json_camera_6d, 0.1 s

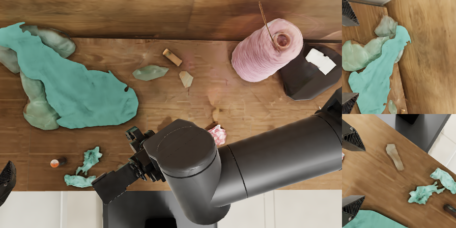R -83 91 631, -26 13 96, -54 -84 -4, 78. L -365 71 481, 17 -75 64, 96 26 6, 108. Camera 708, 4 -7 -100
{"right": {"position": [-0.083, 0.091, 0.631], "rotation": [-0.796, 0.531, -0.292, -0.545, -0.838, -0.038], "gripper": 0.078}, "left": {"position": [-0.365, 0.071, 0.481], "rotation": [0.212, -0.605, -0.768, 0.963, 0.262, 0.060], "gripper": 0.108}}

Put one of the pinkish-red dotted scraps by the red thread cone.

{"right": {"position": [-0.020, 0.077, 0.648], "rotation": [-0.807, 0.558, -0.191, -0.571, -0.820, 0.019], "gripper": 0.086}, "left": {"position": [-0.365, 0.071, 0.481], "rotation": [0.212, -0.605, -0.768, 0.963, 0.262, 0.060], "gripper": 0.108}}
